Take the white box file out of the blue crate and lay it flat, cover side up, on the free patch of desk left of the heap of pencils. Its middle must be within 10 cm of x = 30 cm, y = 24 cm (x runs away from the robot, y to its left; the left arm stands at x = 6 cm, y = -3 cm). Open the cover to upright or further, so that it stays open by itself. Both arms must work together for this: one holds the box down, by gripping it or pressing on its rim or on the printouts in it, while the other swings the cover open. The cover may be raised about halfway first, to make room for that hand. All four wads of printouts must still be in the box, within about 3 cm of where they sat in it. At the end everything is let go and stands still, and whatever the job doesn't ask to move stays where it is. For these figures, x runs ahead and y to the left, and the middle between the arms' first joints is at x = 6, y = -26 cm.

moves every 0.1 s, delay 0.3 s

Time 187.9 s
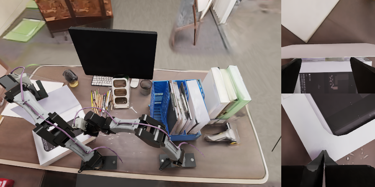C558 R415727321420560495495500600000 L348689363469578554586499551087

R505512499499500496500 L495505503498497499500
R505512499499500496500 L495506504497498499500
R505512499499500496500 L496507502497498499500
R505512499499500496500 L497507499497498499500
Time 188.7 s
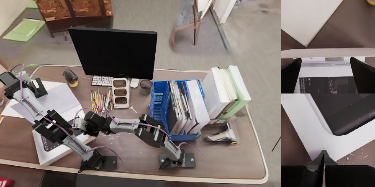C558 R415727321420560495495500600000 L345689366469578554586499551087

R505512499498500496500 L499505497498498499500
R505512499499500496500 L500505498
R505512499499500496500 L500503499
R505512499499500496500 L500502499
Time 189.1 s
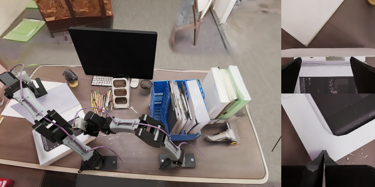C558 R415727321420560495495500600000 L345690366468579552585500552087

R505512499499500496500 L500502499
R505512499499500496500 L501502500
R505512499499500496500 L501502500
R505512499499500496500 L500502499
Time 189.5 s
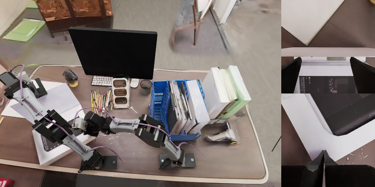C558 R415727321420560495495500600000 L345690366468579552585500553087

R505512499499500496500 L501502499
R505512499499500496500 L501502499
R505512499499500496500 L501502499
R505512499499500496500
R505512499498500496500
R505512499499500496500
R505512499499500496500
R505512499499500496500
R505512499499500496500
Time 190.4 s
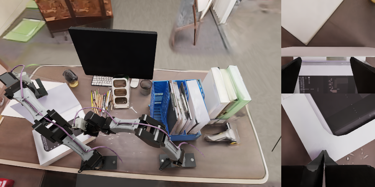C558 R415727321420560495495500600000 L345691365468580551585499553087

R505505498499500496500 L503496495
R506498498499500496500 L506495490
R507483500499500497500 L513488478
R510470501 L518476469502501502500
R508469502 L514470475504501504500
R509461507501500503500 L510470475504501504500
R510454511502500505500 L510480477502501503500
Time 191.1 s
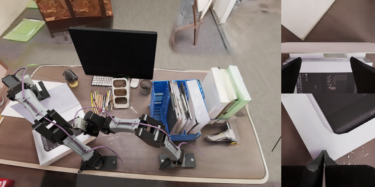C558 R417727321424564494495503600000 L350694361471582549585498553087

R511449514503500506500 L511486477
R509446516503500508500 L510485480
R505442514504499510500 L508484483502502502500
R502439511505498512500 L506485485502502502500
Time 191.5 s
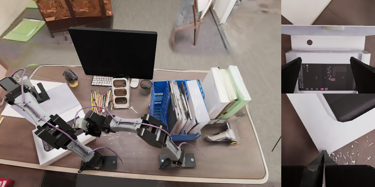C558 R423728320429570493496506600000 L353689355469581550584499554087

R500440509505498512500 L506487487502502502500
R501443509504498512500 L506488489502502502500
R502446509504498511500 L506487490502502502500
R502447509504498511500 L505486490502501502500
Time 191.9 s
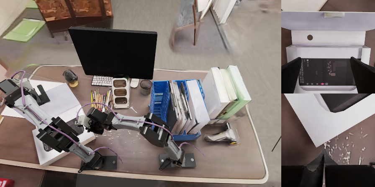C558 R425724323429570494497506600000 L355687351469581550584499554087

R502447508504498511500 L505487489
R501448507504498511500 L504488490
R499450506504498511500 L503489492
R498452505504498510500 L502489493
